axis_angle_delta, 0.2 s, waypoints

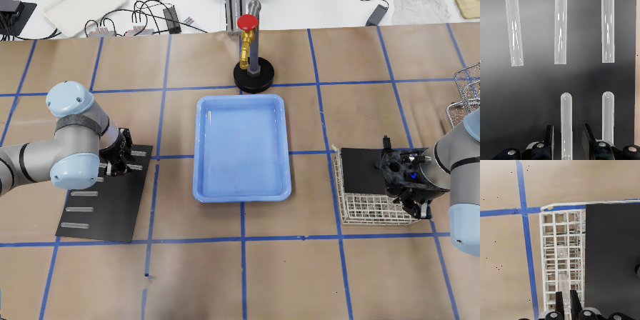R 368 -347 147, 0 0 -100, 100 -6 0, 10. L 523 312 28, 1 0 -100, 99 -15 0, 31. Camera 176 -17 806, 41 2 -91, -2 -100 -3

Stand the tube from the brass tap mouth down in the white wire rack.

right position: 0.0 0.0 -1.0; rotation: 0.10 -0.79 -0.61 0.7; gripper: 0.0
left position: -0.1 0.0 -1.0; rotation: -0.58 0.81 0.07 0.4; gripper: 3.0
